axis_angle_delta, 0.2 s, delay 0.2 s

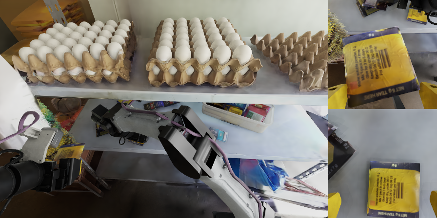R 392 104 50, 49 -18 -85, -42 -91 -5, 94. L 195 271 219, 56 -11 -82, -21 -98 -1, 73. Camera -4 5 598, 68 -6 -73, -14 -99 -4

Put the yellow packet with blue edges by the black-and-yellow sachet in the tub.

right position: -0.8 -0.8 -1.6; rotation: -0.71 0.70 -0.08 4.0; gripper: 9.4
left position: 0.0 0.1 0.0; rotation: 0.16 0.94 0.31 0.2; gripper: 3.4
